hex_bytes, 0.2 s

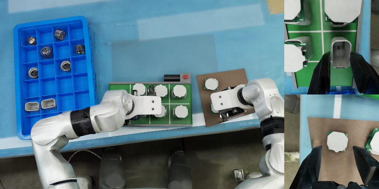R 218 821 125, -32 94 -8, -20 1 98, 48. L -36 787 103, 25 97 -1, 0 -1 -100, 27. Camera 859, -3 98 19, 100 3 0

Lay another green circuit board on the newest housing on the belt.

7FC7FE8068047EE7F86B17FC8007FF800800800CE3
